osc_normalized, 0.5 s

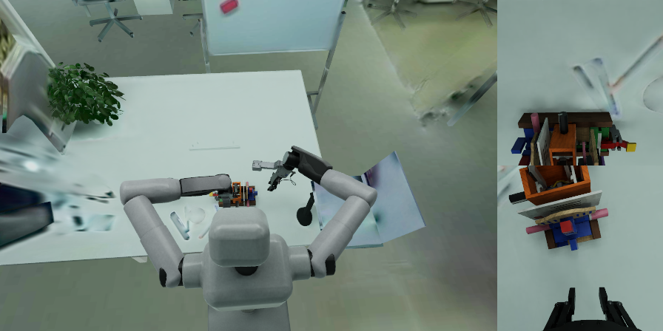R 448 -144 109, 2 30 -95, 97 -25 -6, 31. L 386 63 130, 25 -3 -97, 1 100 -2, 3. Camera -170 4 1345, 51 -3 -86, -6 -100 0

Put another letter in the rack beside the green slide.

[0.000, 0.000, 0.000, 0.000, 0.000, 0.000, 0.09, -0.004, 0.001, -0.061, 0.031, -0.019, -0.025, 1.00]
